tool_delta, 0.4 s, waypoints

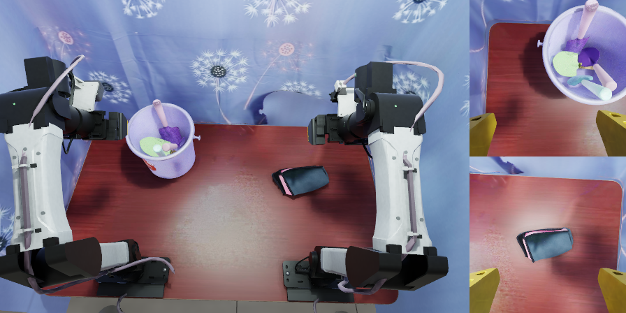R 246 567 397, -5 89 44, 100 3 4, 85. L -321 557 405, 1 87 49, 100 -1 0, 86. Camera 865, 0 86 51, 100 -1 0

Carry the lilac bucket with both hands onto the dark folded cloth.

R522385536503503501481 L509504538501503491481
